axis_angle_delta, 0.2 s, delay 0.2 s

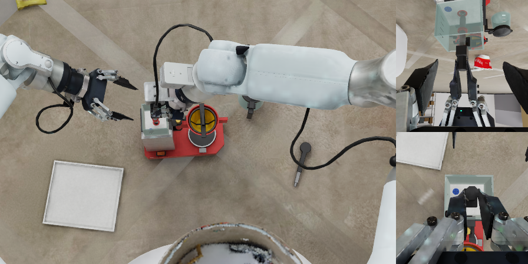R 466 84 257, 3 50 -87, 100 -4 1, 14. L 487 130 270, -19 -75 -64, 97 -25 0, 69. Camera 102 24 1435, 25 -3 -97, -11 -99 0

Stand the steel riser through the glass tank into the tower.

right position: -0.1 -0.1 -0.4; rotation: 0.75 0.66 -0.02 0.7; gripper: 0.0
left position: 0.0 0.0 0.0; rotation: 0.71 0.56 0.42 0.2; gripper: 7.0
